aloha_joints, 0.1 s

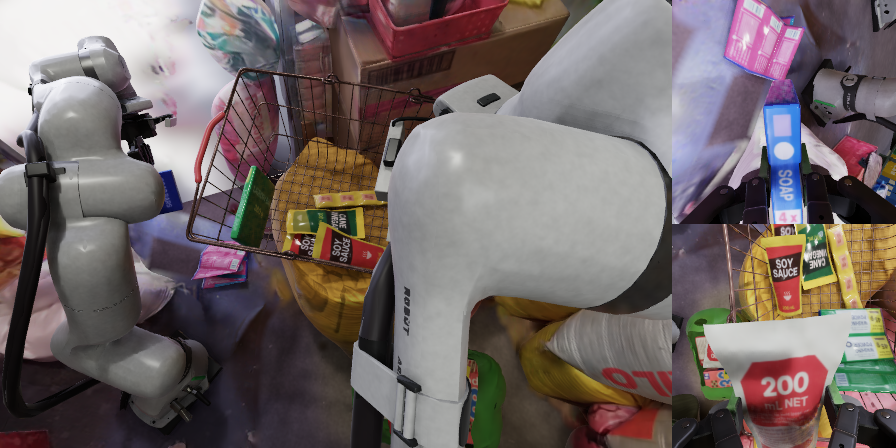R joints 35 0 -12 -60 11 65 -84, 425 -65 672, 0 18 -98, 91 41 7, 67. L joints 17 29 39 -92 -15 70 96, 320 634 262, -41 -57 -71, -40 -59 70, 26. Camera 184 -80 1122, 34 25 -91, 59 -81 0
[0.289, 0.510, 0.678, -1.610, -0.269, 1.226, 1.679, 0.28, 0.616, 0.006, -0.207, -1.049, 0.185, 1.132, -1.474, 0.74]

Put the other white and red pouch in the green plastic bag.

[0.292, 0.528, 0.665, -1.582, -0.273, 1.190, 1.673, 0.00, 0.617, -0.035, -0.206, -1.083, 0.186, 1.127, -1.449, 0.30]
